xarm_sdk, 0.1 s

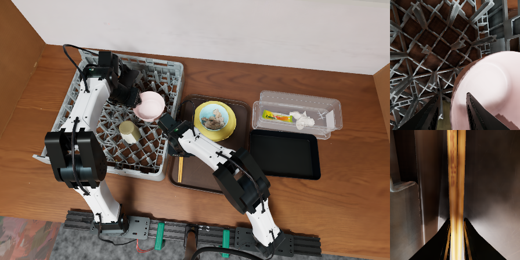R 291 71 18, 5 7 -100, 5 -100 -7, 14. L 437 257 137, 25 -24 -94, -21 -96 18, 30. Camera 41 7 899, 37 2 -93, 10 -100 2
right.set_servo_cartesian([291.2, 70.6, 18.1, -176.2, -3.1, 2.6])
right.set_gripper_position(132)
left.set_servo_cartesian([436.7, 256.9, 137.1, 168.9, -17.1, -9.2])
left.set_gripper_position(279)

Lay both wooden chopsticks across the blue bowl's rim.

right.set_servo_cartesian([291.2, 65.5, 16.9, -177.8, -3.2, 2.6])
right.set_gripper_position(84)
left.set_servo_cartesian([436.7, 257.0, 137.1, 168.9, -17.1, -9.2])
left.set_gripper_position(276)
